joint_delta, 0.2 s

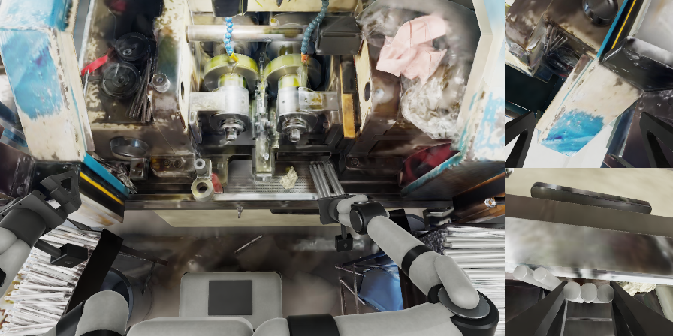R joints -67 76 -96 -104 -91 -22 -10, 335 -319 89, 34 7 -94, -16 99 1, 35. L joints 44 71 127 -140 29 -36 -90, 276 255 472, 77 1 -63, -35 84 -41, 89. Camera 104 -97 1080, 33 0 -94, 0 -100 0

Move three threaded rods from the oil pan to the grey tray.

R497502502499500505498465
